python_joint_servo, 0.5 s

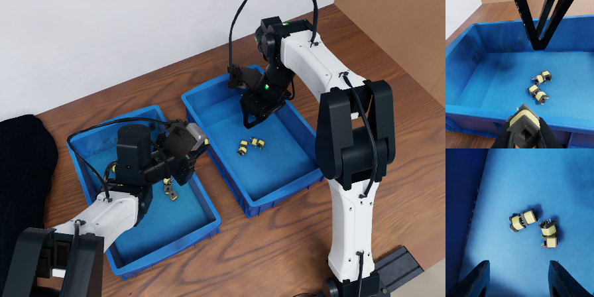R joints -11 122 105 -72 -17 -30, 417 -291 126, 9 28 -96, 32 -92 -24, 38. L joints -34 123 75 23 38 24, 403 -151 137, 25 -90 -35, -97 -21 -14, 14. Camera -16 12 834, 47 -24 -85, -46 -89 0
right.servo_j([-0.198, 2.128, 1.840, -1.263, -0.296, -0.523])
right.gripper.move(0.038)
left.servo_j([-0.589, 2.155, 1.313, 0.406, 0.655, 0.415])
left.gripper.move(0.014)

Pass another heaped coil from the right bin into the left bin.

right.servo_j([-0.184, 2.031, 1.546, -0.973, -0.098, -0.612])
left.servo_j([-0.468, 1.959, 1.118, 0.259, 0.626, 0.602])
left.gripper.move(0.009)
